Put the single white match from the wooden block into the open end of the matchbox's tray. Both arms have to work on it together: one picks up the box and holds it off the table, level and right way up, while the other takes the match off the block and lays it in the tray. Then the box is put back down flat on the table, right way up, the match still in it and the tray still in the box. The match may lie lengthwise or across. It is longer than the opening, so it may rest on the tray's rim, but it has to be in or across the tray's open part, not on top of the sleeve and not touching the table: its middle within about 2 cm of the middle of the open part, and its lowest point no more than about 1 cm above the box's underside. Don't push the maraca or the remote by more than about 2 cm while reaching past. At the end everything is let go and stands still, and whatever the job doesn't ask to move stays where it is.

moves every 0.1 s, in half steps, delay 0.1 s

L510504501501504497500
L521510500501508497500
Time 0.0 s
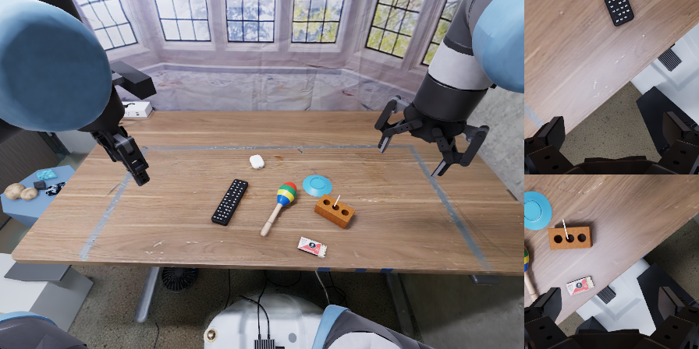C546 R563579332499600503574503433085 L437579330499600502575502434085

L557528502503520489500
L591546501503532482500
L628568502504546475500
L658582501505558469500
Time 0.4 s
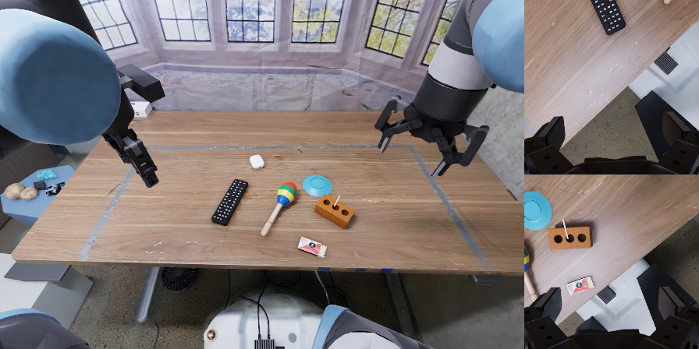C546 R563579332499600503574503433085 L443581330503600503571500429085

L674594501506564466500
L685600500508570465500
L686606499507570464500
L688610498507572464500
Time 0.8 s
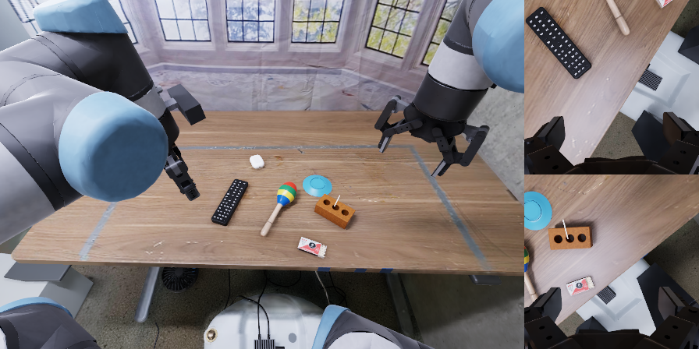C546 R563579332499600503574503433085 L463591331517598503550494414085

L685614497507572464500
L685618497507572464500
L680622496507572464500
L677626495507572464500
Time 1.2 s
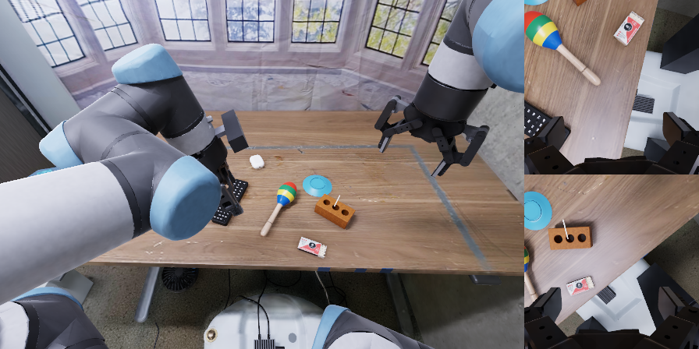C546 R563579332499600503574503433085 L489606332535594498517492402085

L670634494507572464500
L663640494507572464500
L642642494508568465500
L623644494507564468500
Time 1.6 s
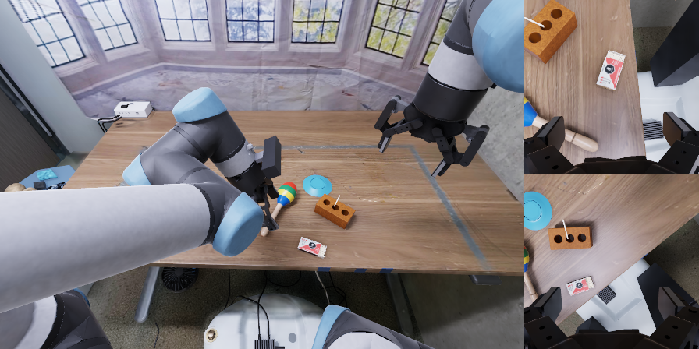C546 R563579332499600503574503433085 L507619332546588490490494401085

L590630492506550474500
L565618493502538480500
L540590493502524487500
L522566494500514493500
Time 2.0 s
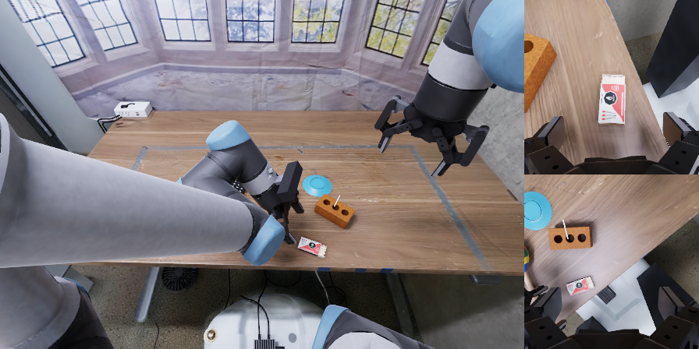C546 R563579332499600503574503433085 L519635332552583481468499405085

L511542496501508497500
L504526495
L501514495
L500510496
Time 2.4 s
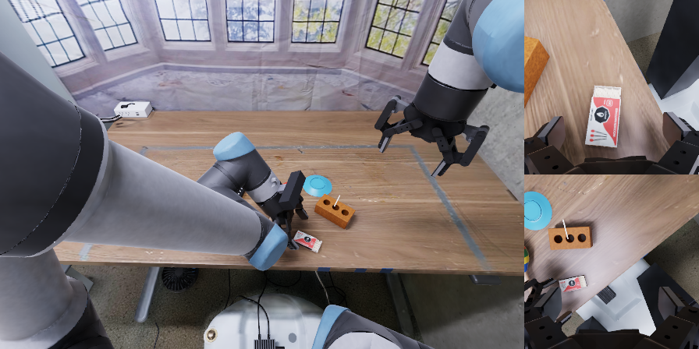C546 R563579332499600503574503433085 L522641332554582480464500407085

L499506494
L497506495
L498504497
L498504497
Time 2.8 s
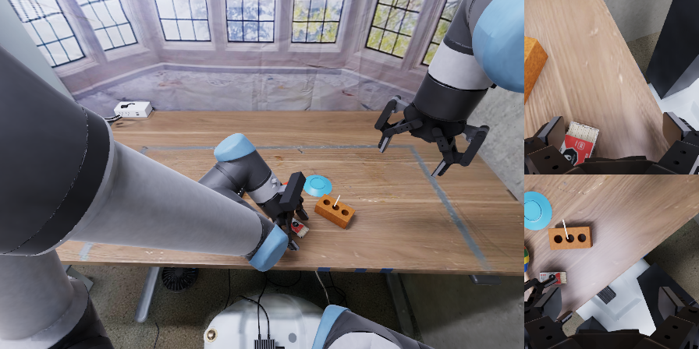C546 R563579332499600503574503433085 L522641332553582479463500407085

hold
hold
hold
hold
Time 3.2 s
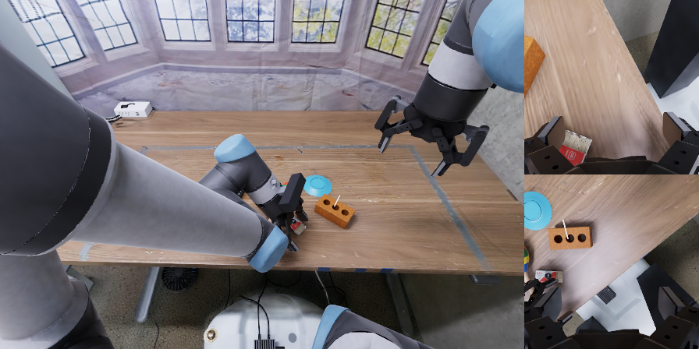C546 R563579332499600503574503433085 L521642331553582479463500407085

hold
L496496509501504502500
L493492516503510505500
L482486545509528516500
L472478572516544523500
L462482594522558531500
L455488609524566534500
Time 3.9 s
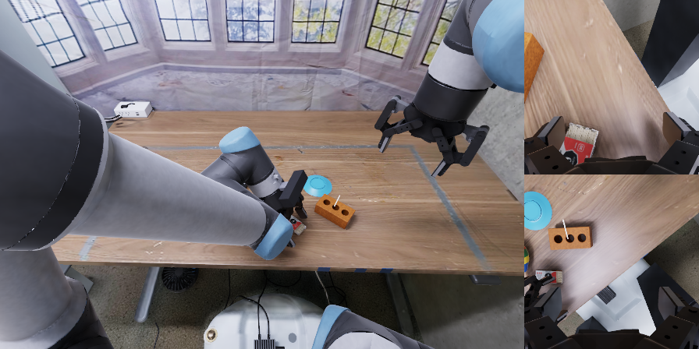C546 R563579332499600503574503433085 L520641335546586476454500411085

L455498602521558529500
L461506592517548525500
L469508571510530517500
L479508551506518510500
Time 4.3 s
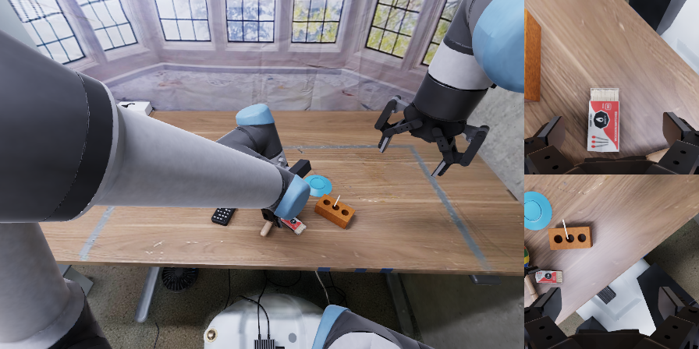C546 R563579332499600503574503433085 L515641347529593475434501425085

L487506533503508505500
L491502521
L494500513
L496500509
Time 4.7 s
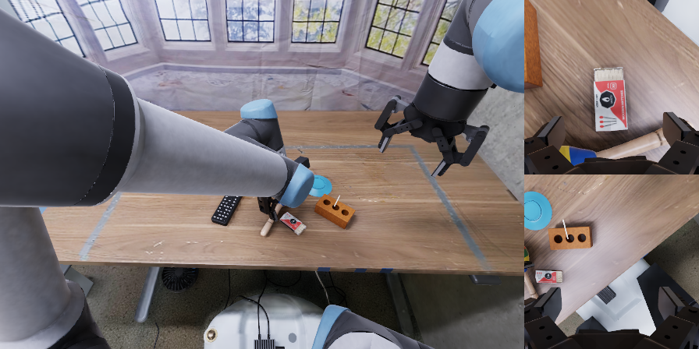C546 R563579332499600503574503433085 L513642351524594475430499429085

L498498508
L499498505
L499498505
L499498503
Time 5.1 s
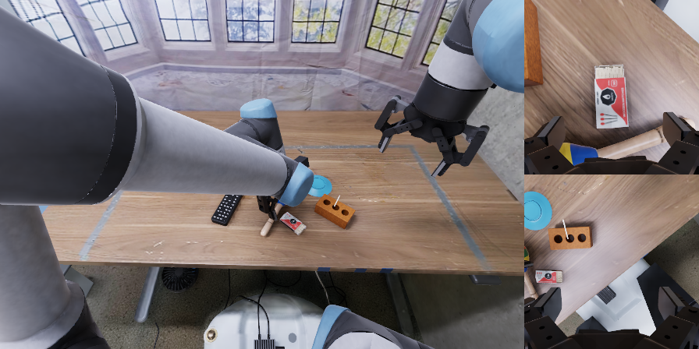C546 R563579332499600503574503433085 L513642352524594476430500429085

hold
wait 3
L503502498
L505506497
L509516492500500500488
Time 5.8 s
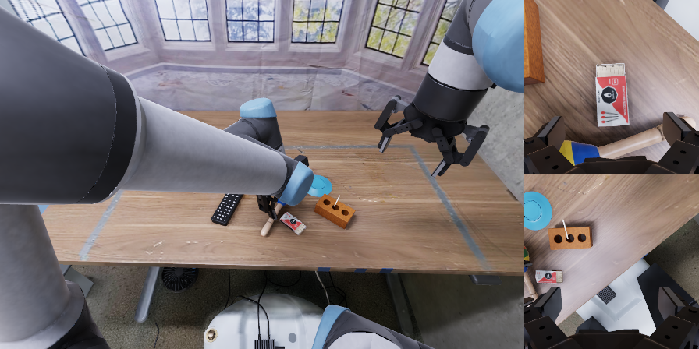C546 R563579332499600503574503433085 L513642352524594476430500429085

L512526489500500500488
L514536488500498500479
L513544486500498500479
L509542488500498500478
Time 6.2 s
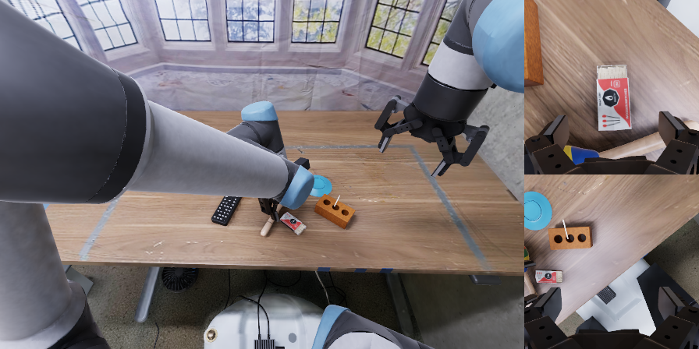C546 R563579332499600503574503433085 L514644352524594476430500428076

L507540489500498500483
L505532493500498500484
L503524494500500500488
L503516494500500500492
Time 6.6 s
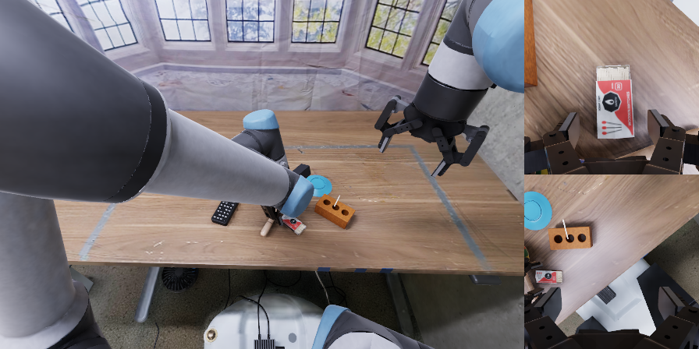C546 R563579332499600503574503433085 L514649351525594476431500428058

L501510495
L501506495
L501506495
L501504495
